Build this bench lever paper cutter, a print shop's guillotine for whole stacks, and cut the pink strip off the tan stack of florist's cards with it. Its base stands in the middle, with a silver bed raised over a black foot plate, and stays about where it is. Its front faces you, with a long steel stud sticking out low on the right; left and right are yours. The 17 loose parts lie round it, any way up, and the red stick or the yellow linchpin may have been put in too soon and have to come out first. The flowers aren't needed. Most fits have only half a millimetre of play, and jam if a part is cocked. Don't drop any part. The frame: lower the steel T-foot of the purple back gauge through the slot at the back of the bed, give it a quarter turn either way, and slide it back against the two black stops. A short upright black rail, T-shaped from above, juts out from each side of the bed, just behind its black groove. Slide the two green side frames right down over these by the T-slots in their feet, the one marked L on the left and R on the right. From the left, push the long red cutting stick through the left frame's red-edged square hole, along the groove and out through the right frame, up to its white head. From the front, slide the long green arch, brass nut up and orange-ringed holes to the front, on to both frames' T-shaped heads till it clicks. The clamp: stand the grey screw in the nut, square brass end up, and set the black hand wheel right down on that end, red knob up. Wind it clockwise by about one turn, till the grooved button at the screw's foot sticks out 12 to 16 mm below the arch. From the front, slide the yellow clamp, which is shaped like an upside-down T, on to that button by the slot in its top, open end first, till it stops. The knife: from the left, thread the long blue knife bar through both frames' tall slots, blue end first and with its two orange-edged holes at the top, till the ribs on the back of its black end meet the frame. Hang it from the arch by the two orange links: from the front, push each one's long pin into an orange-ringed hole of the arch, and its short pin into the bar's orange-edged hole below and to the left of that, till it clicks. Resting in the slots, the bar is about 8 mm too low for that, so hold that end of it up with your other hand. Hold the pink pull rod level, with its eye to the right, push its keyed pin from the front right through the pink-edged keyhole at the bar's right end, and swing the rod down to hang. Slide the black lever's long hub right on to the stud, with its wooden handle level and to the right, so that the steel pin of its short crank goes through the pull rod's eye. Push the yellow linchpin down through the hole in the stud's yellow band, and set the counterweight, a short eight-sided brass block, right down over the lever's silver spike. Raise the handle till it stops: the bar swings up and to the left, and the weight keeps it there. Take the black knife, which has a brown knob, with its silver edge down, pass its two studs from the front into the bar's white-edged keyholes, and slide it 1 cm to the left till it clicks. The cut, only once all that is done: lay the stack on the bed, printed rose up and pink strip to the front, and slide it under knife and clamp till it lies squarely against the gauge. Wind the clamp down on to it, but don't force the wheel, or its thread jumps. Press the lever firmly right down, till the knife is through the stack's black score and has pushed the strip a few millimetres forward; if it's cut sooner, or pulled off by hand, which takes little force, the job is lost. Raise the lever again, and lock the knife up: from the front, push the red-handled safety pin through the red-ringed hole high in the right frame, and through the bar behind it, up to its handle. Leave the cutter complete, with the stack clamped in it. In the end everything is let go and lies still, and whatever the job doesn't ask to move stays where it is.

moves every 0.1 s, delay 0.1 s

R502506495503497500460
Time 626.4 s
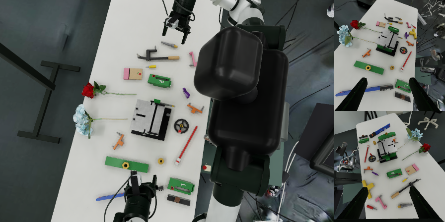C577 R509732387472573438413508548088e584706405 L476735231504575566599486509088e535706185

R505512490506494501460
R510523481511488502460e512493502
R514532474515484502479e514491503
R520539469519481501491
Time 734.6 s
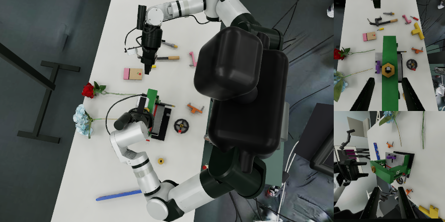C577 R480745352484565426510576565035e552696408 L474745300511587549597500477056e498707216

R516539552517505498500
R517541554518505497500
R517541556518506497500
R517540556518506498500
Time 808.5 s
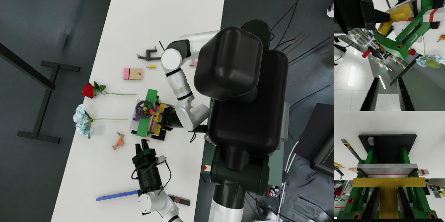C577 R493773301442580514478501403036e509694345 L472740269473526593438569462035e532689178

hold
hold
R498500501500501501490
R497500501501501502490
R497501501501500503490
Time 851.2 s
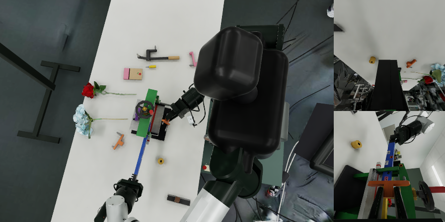C577 R501767299424520439473404503020e596729372 L462771227510591540403500523022e503673190

L503504507501500500490
L503504509502500500490
L504504509
L504504509
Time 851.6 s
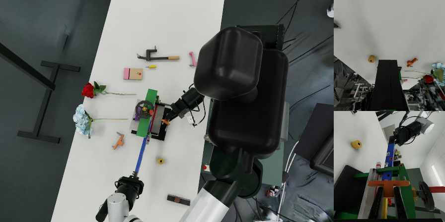C577 R501767299424520439473404503020e596729372 L462772230510590542403500523022e503674190

L503504507501500499490
L503504506
L503504507
L503504509501500499490
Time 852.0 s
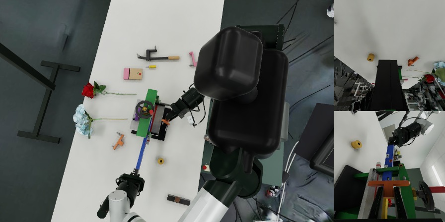C577 R501767299424520439473404503020e596729372 L463773233511590543403500523022e502675191

L503504509
L503504509502500500490
L503503507
L503504507
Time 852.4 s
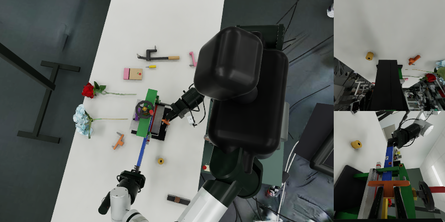C577 R501767299424520439473404503020e596729372 L464775236511589545403500523022e502676191

L503504508501499499490
L504504509
L504504508
L503505509501500500490
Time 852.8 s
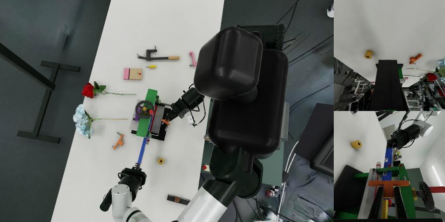C577 R501767299424520439473404503020e596729372 L465776240511588546403500523022e501677192

L502504507
L503503506501500499490
L503504507
L503505509501500499490
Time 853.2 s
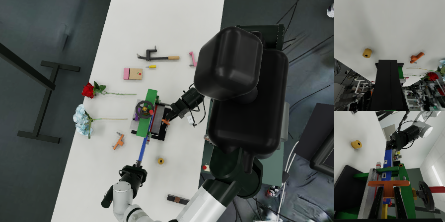C577 R501767299424520439473404503020e596729372 L465777243511587547403500523022e501679193

L503505509
L503504508501500500490
L503503506
L503502506
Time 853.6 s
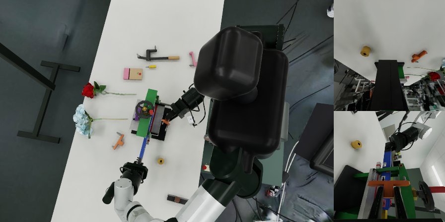C577 R501767299424520439473404503020e596729372 L466778246512587548403500523022e500680194

L504502508
L504501510
L503501510
L503501508
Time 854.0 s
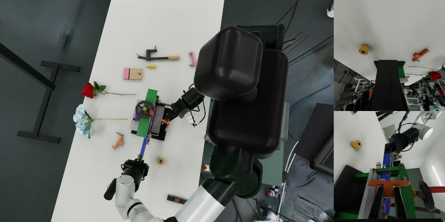C577 R501767299424520439473404503020e596729372 L467779249512587549403500523022e500680194

L503501508
L503501509
L503501510
L503501510
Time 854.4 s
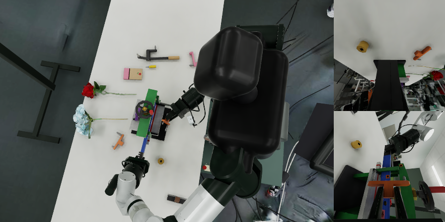C577 R501767299424520439473404503020e596729372 L468779253512587548403500523022e499680195

L503501508
L503501508
L503501508
L503501510
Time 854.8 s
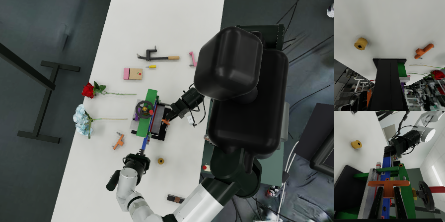C577 R501767299424520439473404503020e596729372 L469779256512587548403500523022e498681197

L503501510
L503501509
L503501508
L503501509
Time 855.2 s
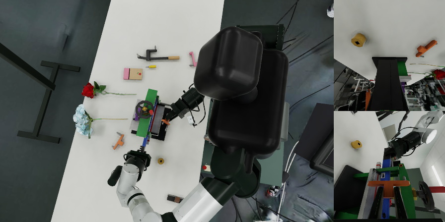C577 R501767299424520439473404503020e596729372 L470779260512587548403500523022e497681198

L504501510
L504501510
L503501508
L503501508
